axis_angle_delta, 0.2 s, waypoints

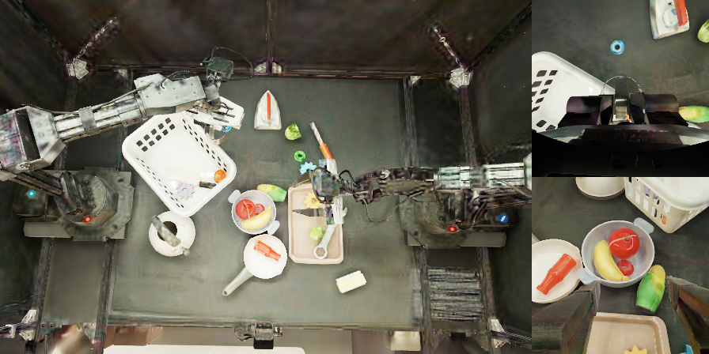R 3 -69 160, -7 84 -54, 99 12 6, 52. L 177 134 195, 16 -2 -99, -26 -97 -2, 9. Camera -167 11 1013, 25 -1 -97, 2 -100 1

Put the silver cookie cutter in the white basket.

right position: 0.0 0.0 0.0
left position: -0.4 6.4 0.6; rotation: -0.95 -0.31 0.09 1.2; gripper: 0.0
